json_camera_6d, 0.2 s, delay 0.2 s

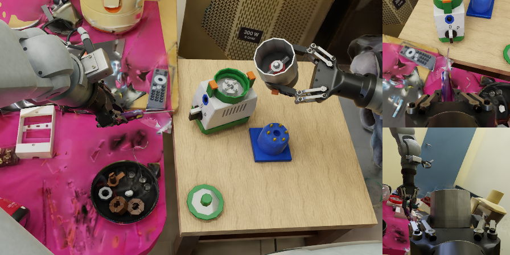R 165 -122 829, -96 -28 4, 28 -95 16, 75. L -143 -22 883, 26 23 94, 39 86 -32, 20. Camera 869, 14 -51 -85
{"right": {"position": [0.165, -0.122, 0.829], "rotation": [0.007, -0.169, -0.986, 0.278, -0.946, 0.164], "gripper": 0.075}, "left": {"position": [-0.143, -0.022, 0.883], "rotation": [0.882, -0.450, -0.140, 0.390, 0.864, -0.320], "gripper": 0.020}}

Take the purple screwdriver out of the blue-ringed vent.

{"right": {"position": [0.151, -0.135, 0.820], "rotation": [0.138, -0.336, -0.932, 0.372, -0.854, 0.363], "gripper": 0.034}, "left": {"position": [-0.201, 0.006, 0.907], "rotation": [0.808, -0.534, -0.249, 0.425, 0.821, -0.382], "gripper": 0.000}}
